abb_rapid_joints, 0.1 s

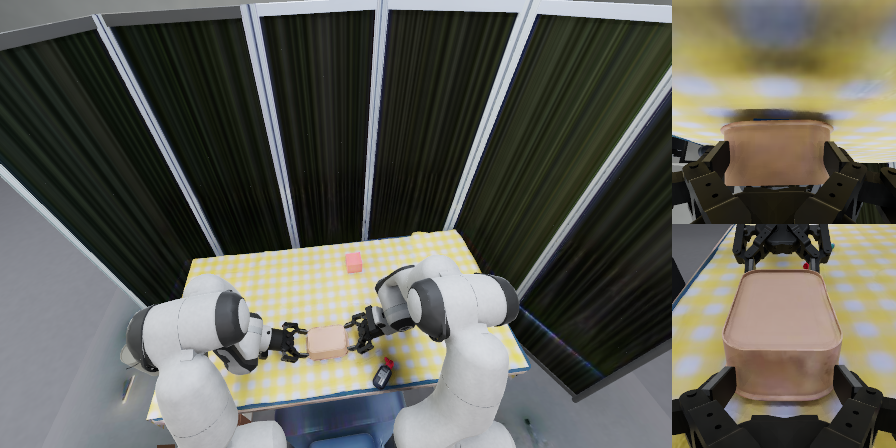R joints -12 23 16 -146 80 126 152, 368 -50 44, -5 85 -52, 100 4 -3, 80. L joints 10 21 -4 -149 -79 122 -58, 358 114 40, 2 -85 -53, 100 4 -2, 80. Camera -71 -7 1138, 70 -2 -72, -7 -100 -3
T_ROB_R: MoveAbsJ [-11.8,22.8,15.8,-145.8,80.2,126.4,152.0], vmax, fine, tool0;
T_ROB_R: g_MoveTo 80.2;
T_ROB_L: MoveAbsJ [10.0,20.8,-4.1,-149.2,-78.8,121.9,-58.4], vmax, fine, tool0;
T_ROB_L: g_MoveTo 79.8;

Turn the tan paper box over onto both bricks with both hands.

T_ROB_R: MoveAbsJ [-11.8,23.8,16.0,-145.6,81.6,126.9,149.5], vmax, fine, tool0;
T_ROB_R: g_MoveTo 80.0;
T_ROB_L: MoveAbsJ [9.9,21.2,-4.7,-149.0,-80.7,122.0,-56.9], vmax, fine, tool0;
T_ROB_L: g_MoveTo 79.6;
